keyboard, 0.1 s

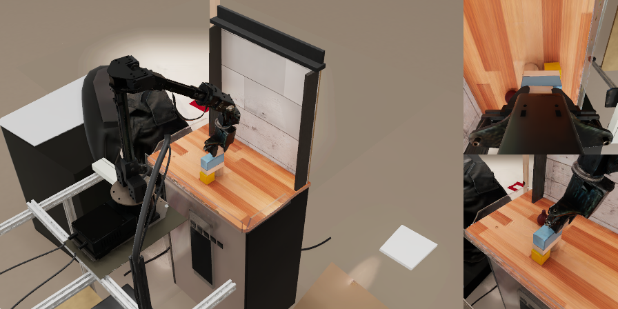R -38 867 1085, -15 98 16, -75 0 -67, 29. Camera 975, 0 63 78, 100 0 0

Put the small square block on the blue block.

> a2 f2 w1 x11
